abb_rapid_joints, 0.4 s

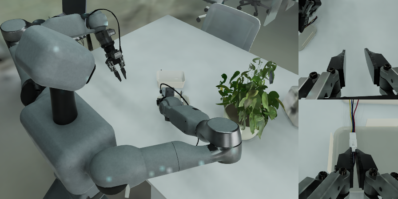R joints 33 59 -88 101 102 -11 20, 553 91 38, 50 55 -67, 75 -66 0, 8. L joints 109 17 -81 -99 -50 14 80, 394 238 202, -4 -57 -82, -100 7 0, 25. Camera -144 -518 999, 48 50 -72, 72 -69 0
T_ROB_R: MoveAbsJ [32.5,58.9,-88.5,101.4,102.5,-11.3,19.5], vmax, fine, tool0;
T_ROB_R: g_MoveTo 8.4;
T_ROB_L: MoveAbsJ [108.5,17.2,-80.5,-99.2,-49.5,13.6,79.7], vmax, fine, tool0;
T_ROB_L: g_MoveTo 25.3;

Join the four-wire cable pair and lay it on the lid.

T_ROB_R: MoveAbsJ [31.3,59.3,-89.2,100.6,101.4,-10.3,19.2], vmax, fine, tool0;
T_ROB_R: g_MoveTo 0.0;
T_ROB_L: MoveAbsJ [105.0,18.1,-76.1,-99.3,-50.9,12.6,78.7], vmax, fine, tool0;
T_ROB_L: g_MoveTo 26.4;
